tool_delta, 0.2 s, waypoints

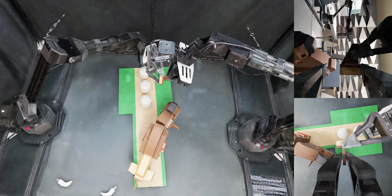R 88 618 388, -49 87 3, 7 1 100, 5. L 62 642 397, 44 -1 -90, 0 -100 1, 53. Camera 867, 1 90 44, 100 -1 0

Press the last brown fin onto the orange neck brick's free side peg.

R500500500500500500495 L499504500500500501499
